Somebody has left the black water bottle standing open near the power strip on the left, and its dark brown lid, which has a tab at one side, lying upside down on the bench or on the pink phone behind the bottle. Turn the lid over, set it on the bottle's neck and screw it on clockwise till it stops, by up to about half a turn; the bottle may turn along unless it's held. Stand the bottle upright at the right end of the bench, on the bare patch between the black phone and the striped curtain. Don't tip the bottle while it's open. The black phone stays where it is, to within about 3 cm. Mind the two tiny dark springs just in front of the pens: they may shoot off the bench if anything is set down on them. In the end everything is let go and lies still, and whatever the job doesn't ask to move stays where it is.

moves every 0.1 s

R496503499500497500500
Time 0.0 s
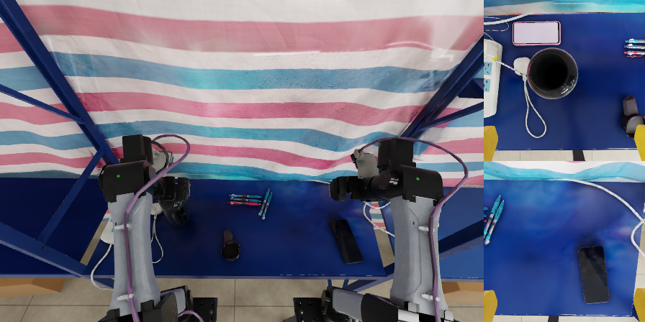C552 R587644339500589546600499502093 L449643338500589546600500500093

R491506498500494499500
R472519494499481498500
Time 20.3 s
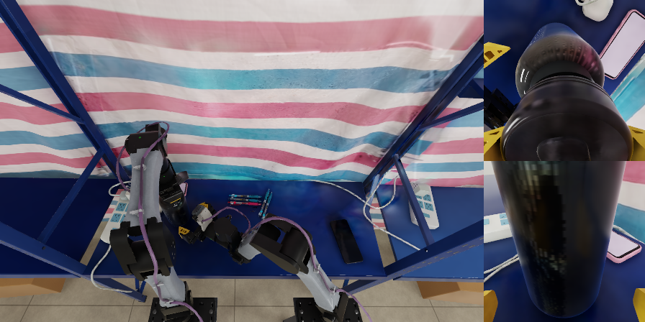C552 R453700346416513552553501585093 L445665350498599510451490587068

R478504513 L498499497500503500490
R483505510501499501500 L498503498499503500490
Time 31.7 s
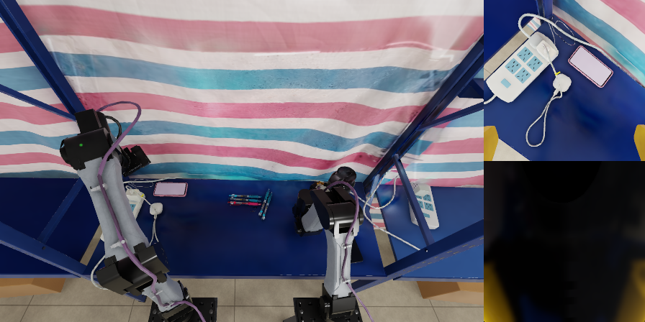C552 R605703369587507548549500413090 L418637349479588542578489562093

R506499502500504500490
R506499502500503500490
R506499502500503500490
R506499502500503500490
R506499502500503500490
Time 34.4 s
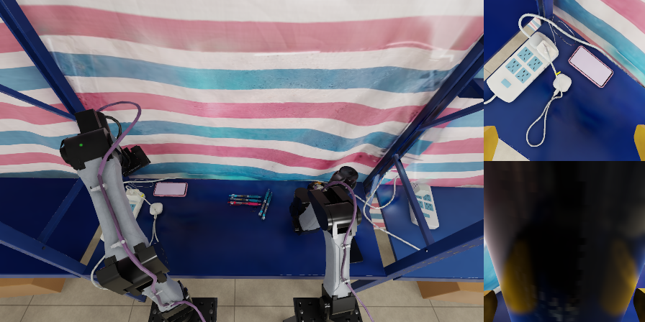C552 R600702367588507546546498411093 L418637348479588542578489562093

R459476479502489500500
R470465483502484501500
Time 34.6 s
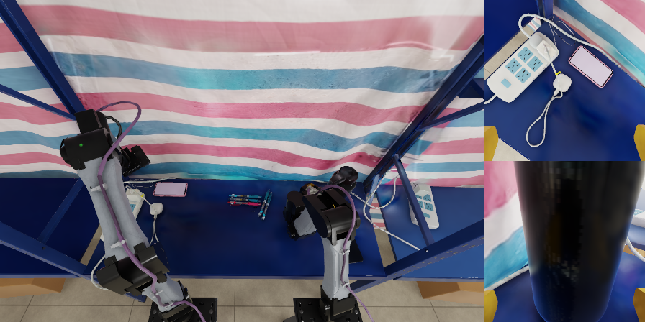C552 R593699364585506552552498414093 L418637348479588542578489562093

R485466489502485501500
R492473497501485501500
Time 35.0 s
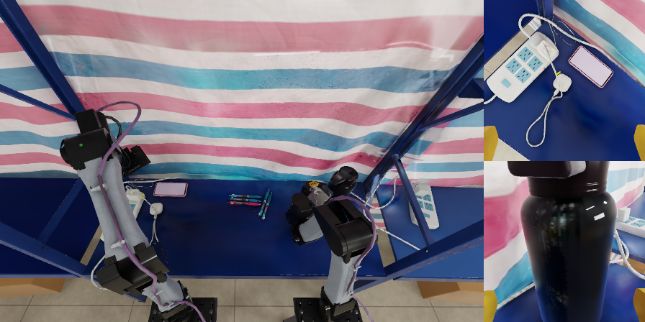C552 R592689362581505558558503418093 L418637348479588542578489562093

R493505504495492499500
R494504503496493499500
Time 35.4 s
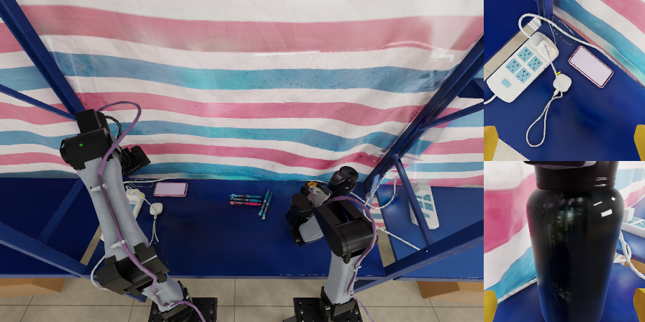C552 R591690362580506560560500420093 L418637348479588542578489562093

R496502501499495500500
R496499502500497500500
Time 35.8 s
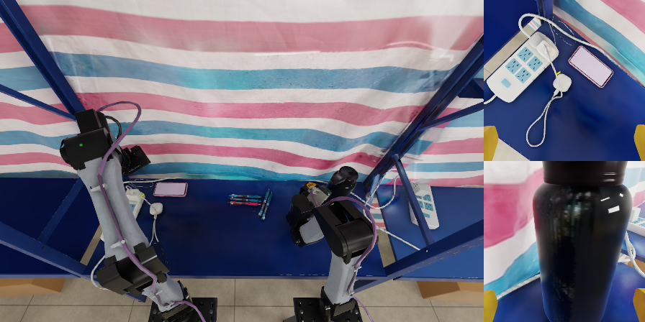C552 R591690363578507562563498422093 L418637348479588542578489562093

hold
hold
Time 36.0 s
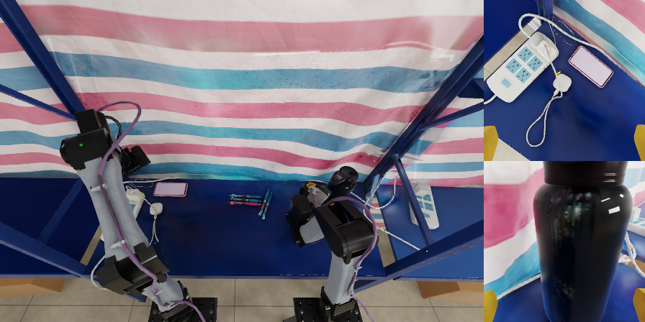C552 R591690363578507563563498422093 L418637348479588542578489562093

hold
hold
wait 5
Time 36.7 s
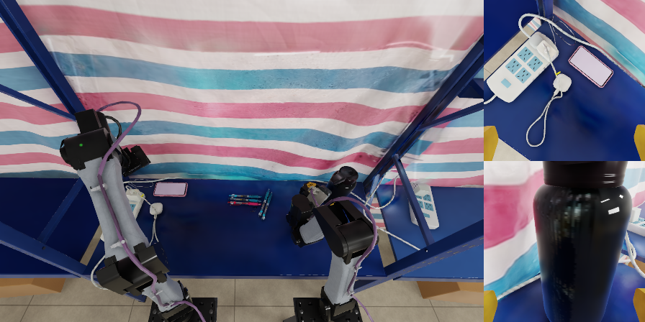C552 R591690363578507563563499422093 L418637348479588542578489562093

hold
hold
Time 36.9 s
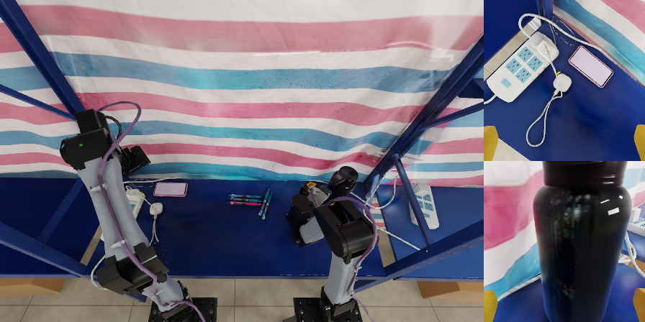C552 R591690363578507563563499422093 L418637348479588542578489562093

hold
hold
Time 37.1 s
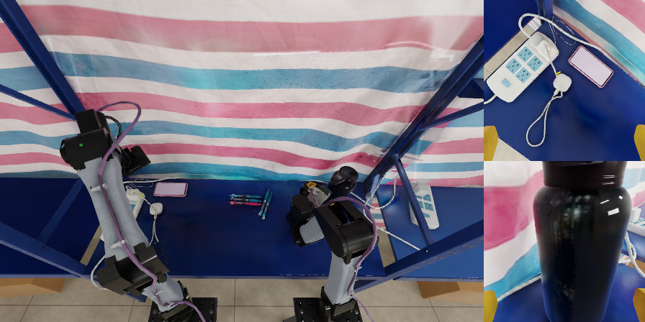C552 R591690363578506563563499422093 L418637348479588542578489562093

hold
hold
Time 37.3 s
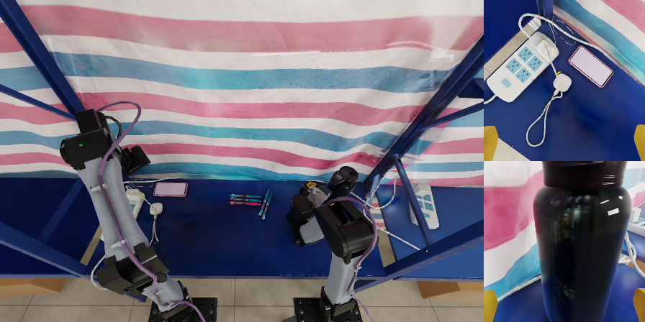C552 R591690363578506563563499422093 L418637348479588542578489562093

done
